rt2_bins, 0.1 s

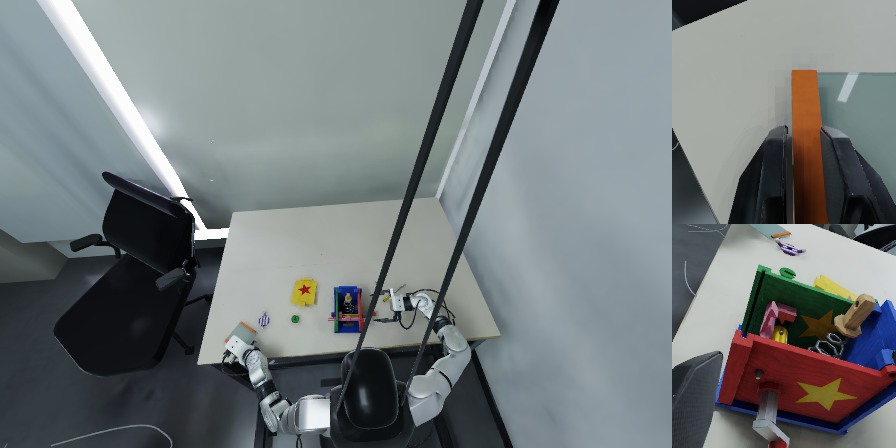R 312 -84 146, 10 95 -29, 94 1 34, 79. L 267 458 17, 50 71 -50, 82 -58 -1, 13. Camera -77 75 1094, 65 -4 -76, -9 -100 -2

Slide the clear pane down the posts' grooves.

0 128 128 128 128 128 128 11 128 128 134 128 128 128 255
